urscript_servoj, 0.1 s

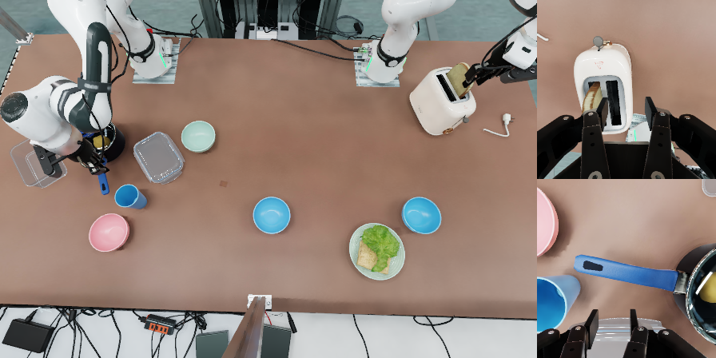R joints 73 30 -79 -127 38 128 26, 541 -549 165, 2 -1 -100, -82 -58 -1, 37. L joints 21 -39 11 -153 7 110 14, 270 695 288, -6 -4 -100, 21 -98 3, 48. Camera 868 35 1036, -32 -1 -95, -2 100 0
servoj([1.2757, 0.5235, -1.3755, -2.2090, 0.6702, 2.2401, 0.4535]) # right
rq_move(149) # right
servoj([0.3664, -0.6771, 0.1913, -2.6739, 0.1137, 1.9260, 0.2444]) # left
rq_move(117) # left

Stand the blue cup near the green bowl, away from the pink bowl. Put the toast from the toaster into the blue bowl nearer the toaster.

servoj([1.1957, 0.5277, -1.2751, -2.1448, 0.7400, 2.2532, 0.4753]) # right
rq_move(151) # right
servoj([0.4460, -0.8142, 0.2452, -2.7983, 0.1889, 1.9691, 0.2940]) # left
